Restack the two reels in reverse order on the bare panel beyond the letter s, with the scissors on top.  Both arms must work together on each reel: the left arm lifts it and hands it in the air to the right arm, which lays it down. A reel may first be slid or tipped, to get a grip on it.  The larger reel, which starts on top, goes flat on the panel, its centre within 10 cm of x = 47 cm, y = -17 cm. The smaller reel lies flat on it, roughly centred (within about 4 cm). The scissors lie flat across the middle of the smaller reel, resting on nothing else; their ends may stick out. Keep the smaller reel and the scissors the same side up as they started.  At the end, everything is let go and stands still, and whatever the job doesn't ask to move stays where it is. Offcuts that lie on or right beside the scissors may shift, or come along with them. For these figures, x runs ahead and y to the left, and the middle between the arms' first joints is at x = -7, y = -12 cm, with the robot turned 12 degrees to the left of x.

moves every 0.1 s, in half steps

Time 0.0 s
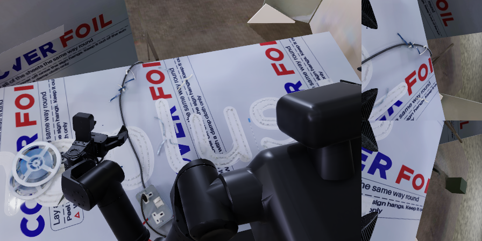C565 R654708400453559566582500558095e647700291 L441710349514558580599499484095e487695241

L488504493498496499500
L474508488498492499500
L442516474496484499490
L419524465491478498490
L396530453490470497483
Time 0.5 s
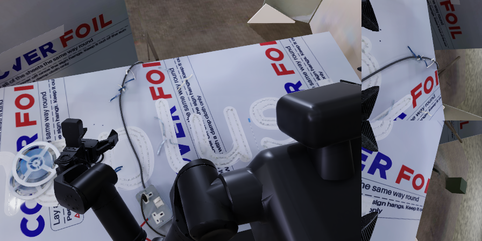C565 R654708400453559566582500558095e647700291 L429715343505561579600497496087e485694241

L385532447490468497487
L379534445490466497483
L380532447490466497488
L382532448490466497483
L380532447490466497488
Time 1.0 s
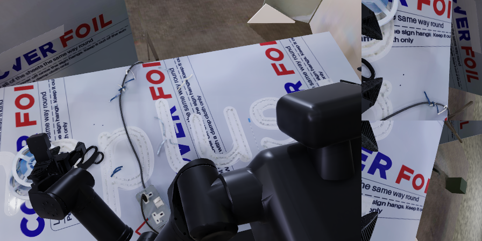C565 R654708400453559566582500558095e647700291 L400724329484569571596495526064e478692244

L382532448490466497483
L383534446490466497488
L383534446490468497483
L383532446489468494488
L382530448491466496483
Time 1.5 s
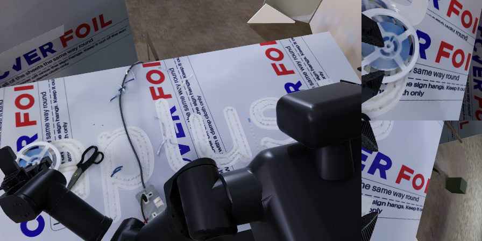C565 R654708400453559566582500558095e647700291 L373732316469576557586497551043e468687251

L384532449490466497488
L399532458491470496485
L410526463492474497490
L438518476495482496491
L462512484497490498495
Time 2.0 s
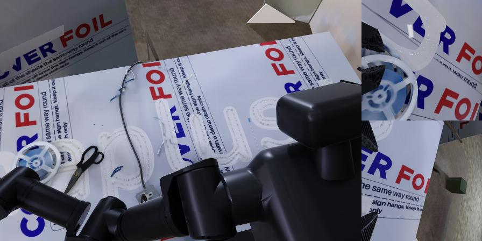C565 R654708400453559566582500558095e647700291 L348740305458581542571500571024e455676263

L482504494
L494502498
hold
hold
hold
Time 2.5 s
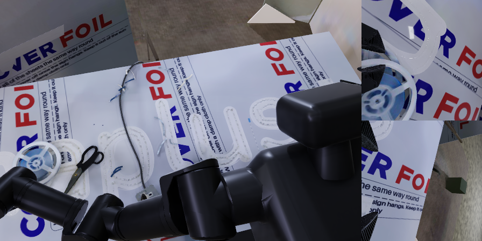C565 R654708400453559566582500558095e647700291 L347740304458581541570500572022e454675265

hold
L506510502
L515520503
L514530501
L508534496
L502528497
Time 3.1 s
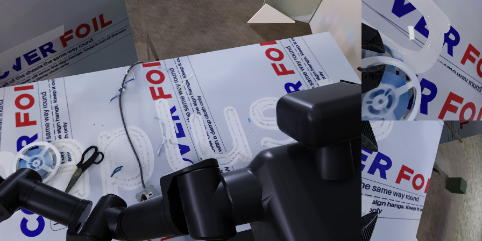C565 R654708400453559566582500558095e647700291 L348745305457581541570501571022e455677265

L504522501
L502512501
L503508500
L503504500
L502504501
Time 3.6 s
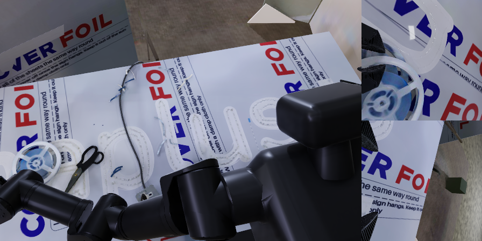C565 R654708400453559566582500558095e647700291 L348747305458581541570501572022e455677265

L502504501501498498478
L502502501501498498478
L502502501500500500485
L503502500500500500487
L503500500500500500487
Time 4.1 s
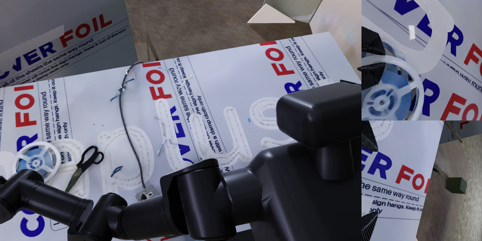C565 R654708400453559566582500558095e647700291 L348747305458581541570500572014e455677265

L501502498500500500487
hold
hold
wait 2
L501486498
L501470498
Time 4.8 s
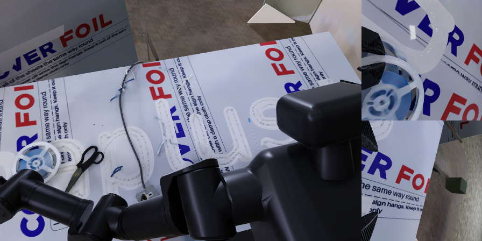C565 R654708400453559566582500558095e647700291 L349747305458581540569500572014e455677265

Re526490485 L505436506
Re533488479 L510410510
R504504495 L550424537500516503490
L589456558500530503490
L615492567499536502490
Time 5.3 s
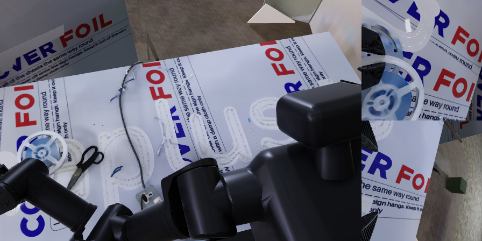C565 R654708400453559566582500558095e651698289 L362732313463581546578500563014e460681259

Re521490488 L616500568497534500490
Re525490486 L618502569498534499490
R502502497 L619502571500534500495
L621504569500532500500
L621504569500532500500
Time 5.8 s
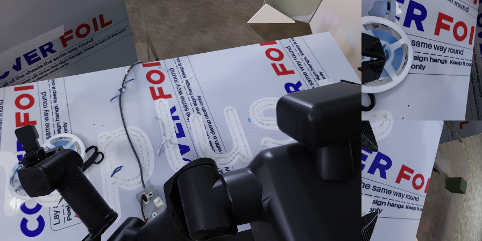C565 R654708401453559566582500558095e654697287 L390731331477581555592500538000e468688253

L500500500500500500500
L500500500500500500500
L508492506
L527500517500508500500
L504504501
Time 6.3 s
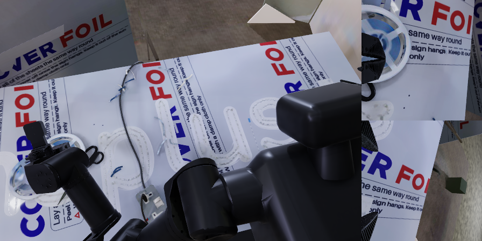C565 R654708401453559566582500558095e654697287 L393731332478580555593500536000e469688252

L503502502
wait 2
L488504493497498498514
L474510488492498497506
L442518474485494497509
L417526464476492495505
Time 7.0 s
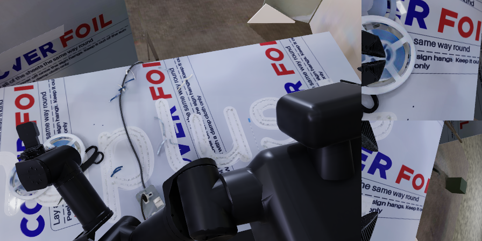C565 R654708401453559566582500558095e654697287 L385734328479585548592501538007e463684255

L404528459475492494513
L405526460475492494510
L431520469481492496510
L453512483488494496506
L481506496
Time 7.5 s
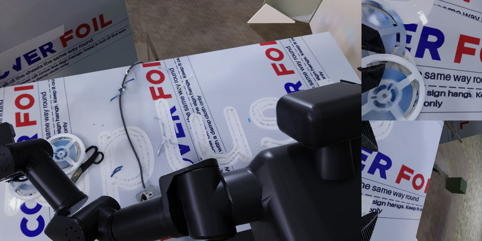C565 R654708401453559566582500558095e654697287 L367740320480593532590505543021e451671265

L494498501
hold
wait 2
L499508502502500501500
L499520502503500502500
L501528498
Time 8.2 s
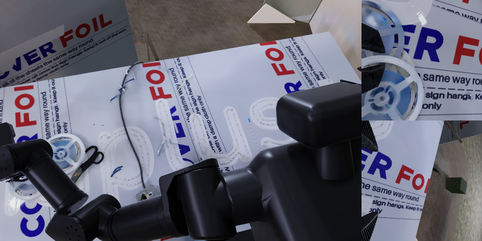C565 R654708401453559566582500558095e654697287 L367741321479592532590505543022e451671265

L501528496502500501500
L500522497
L500520497
L500512497
L500506500
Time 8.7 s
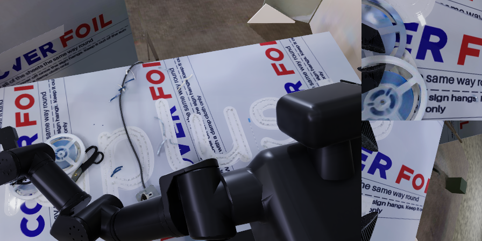C565 R654708401453559566582500558095e654697287 L366746320479592533590505543022e452673266

L502504501
L502504501
L503504500500500500478
L503504500500500500478
L501504498500500500486
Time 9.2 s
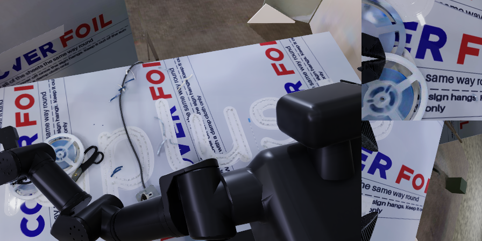C565 R654708401453559566582500558095e654697287 L367746320479592533590505543000e452673266

L500504497
hold
hold
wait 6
L501502498500500500522
L503502500500500500522
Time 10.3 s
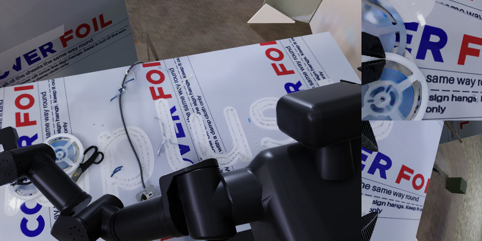C565 R654708401453559566582500558095e654697287 L367746320479592533590505543009e452673266

L502500501500500500519
L500500500500500500507
hold
hold
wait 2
L499484502
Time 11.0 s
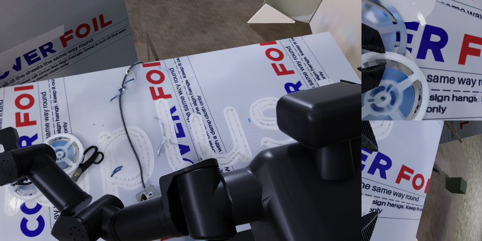C565 R654708401453559566582500558095e654697287 L367746320479592533590505543021e453673265

L499470502
L496460502
L497460500
L497474500
L496488499
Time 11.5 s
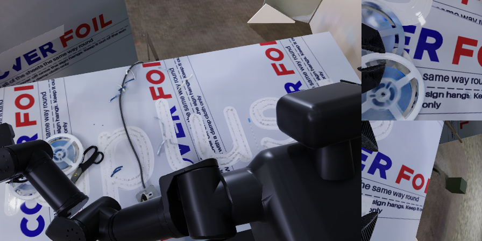C565 R654708401453559566582500558095e654697287 L367740320479592533590505543021e451672264

L498496499
L498496499
L497496500
L499494502
L499494502
L499494502
L497496500
L497496500
L497496500
L499494502
L499494502
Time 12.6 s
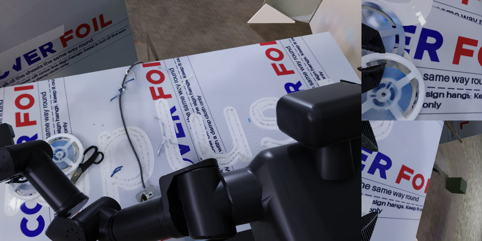C565 R654708401453559566582500558095e654697287 L367740320479592533590505543021e452672264

L499496502
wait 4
L496510499503500500500
L492522497507500500500
L494532495508500499500
L496538495508500499500
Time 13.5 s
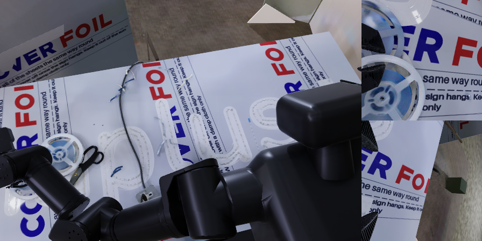C565 R654708401453559566582500558095e654697287 L365743320479590538590504543021e452673264

L498530496
L502524497
L500512500
L502506501
hold
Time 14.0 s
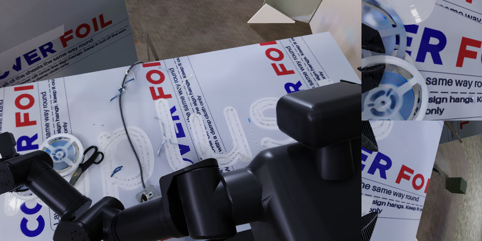C565 R654708401453559566582500558095e654697287 L365747319479590539590503543021e453674264

hold
L502504501500500500479
L502504501500500500479
L502502501500500500485
L502502501500500500487
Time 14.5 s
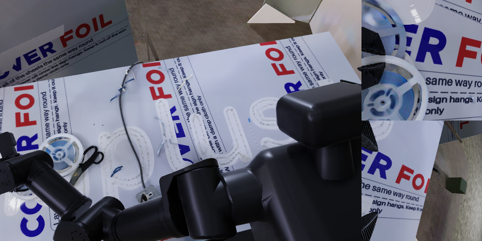C565 R654708401453559566582500558095e654697287 L365747319479590539590503543014e453674264

L502502501500500500487
L502502501500500500487
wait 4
L501502498500500500514
L501502498500500500506
L501502498500500500505
hold
hold
hold
L497498500501500496500
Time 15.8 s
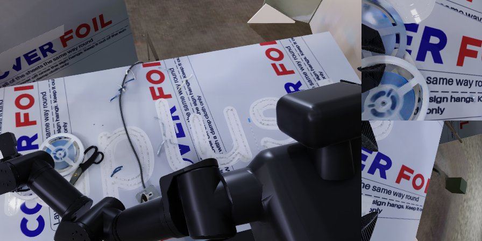C565 R654708401453559566582500558095e654697287 L365748319478590539590503543020e453674264

L499500502500500493500
hold
L499500504
hold
hold
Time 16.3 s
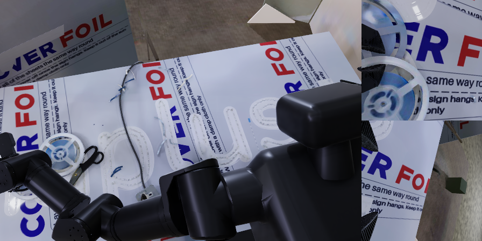C565 R654708401453559566582500558095e654697287 L365748320481590539590500543020e452673266

L499498502500500500480
L499498502500500500480
L498498499500500500486
L498498499500500500486
L498498499500500500486
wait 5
L500484500
L500468500
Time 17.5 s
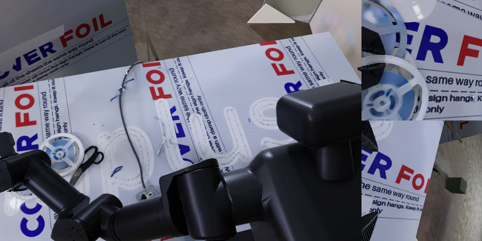C565 R654708401453559566582500558095e654697287 L366747320482590539590499543014e452672266

L511438508
L524418515502504501490
Re517492490 L562438541500518503490
Re518490489 L596470556500528503490
R504502498 L620498566500532500490
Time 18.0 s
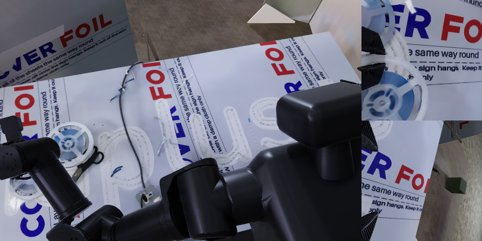C565 R654708401453558566582500558095e656696286 L378733327486590541594500534014e453673259

L620504563500530500490
L620502566500530500490
L623502566498530499490
Re513492492 L622502567499530502490
Re514492491 L623502569499530502490
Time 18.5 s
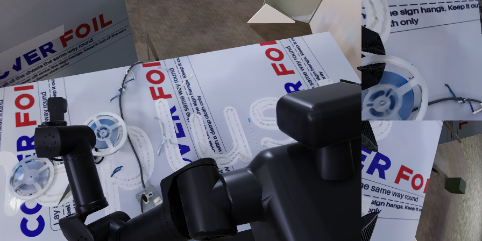C565 R653708401453558566582500558095e657695285 L410733346498590543600500506014e458679258

R502502497 L623500569500530500490
L621498572500530500490
L621498572500530500490
L623498573503532500490
R485502497498496499500 L623496573503532500490
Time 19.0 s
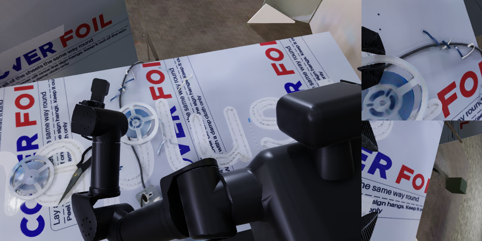C565 R653708400453559566581500558095e658695285 L441734362509590542598500479014e459681265

R472504494498492496500e516490489 L622496570500530500490
R437510488498484493490e520488487 L621494572502530501490
R413516480496476489490 L621494575502530501490
R385520474492470487483 L621494575502530501490
R375522475492466484486 L621494575503530500490
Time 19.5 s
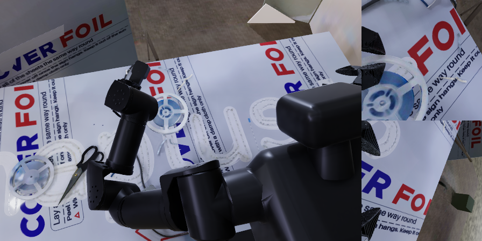C565 R634711397447565555570496571082e663692285 L471733379520590538589500455014e462681281

R366522473493464485482 L620494573503530500490e532504581
R367520474493464485487 L623494573500530500490
R366518473493464485483 L625494573500530500490
R366516476495464484488 L621492575502530501490
R366516476495464484483 L620492573502530501490
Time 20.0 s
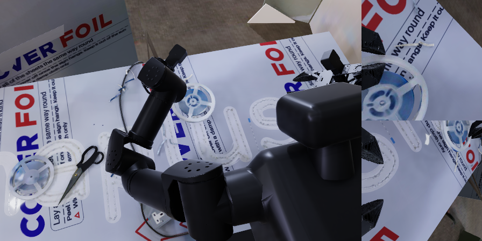C565 R604717390443575535548495588062e668689297 L498733395528590532576499435014e469681300

R367514479495462484487 L621492572503530500490
R368512480496462485482 L621492572503530500490
R370510484496464485487e450490625 L619494571500530500490
R370510484496466485483 L610492564500526500490
R361508482497464488488 L598492560500522500490
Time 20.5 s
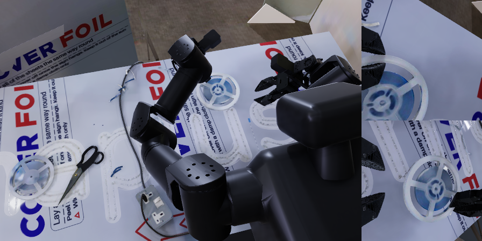C565 R569723382448585510516498599037e658686328 L529733413536590524555499417014e486675320

R376506486497466488485 L571494542500516500490
R390504488498470489489 L547496527500512500490
R420502493499480492490 L519498514
R445500494498486496494 L508498506
R474498498498494499500 L503496502
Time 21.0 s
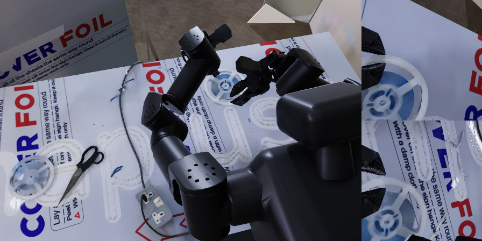C565 R549725380453588499497500600023e643682344 L537732418538590521550499413014e493671327

R490498497 L504496501
L506498499
L506498499
L504498501
hold
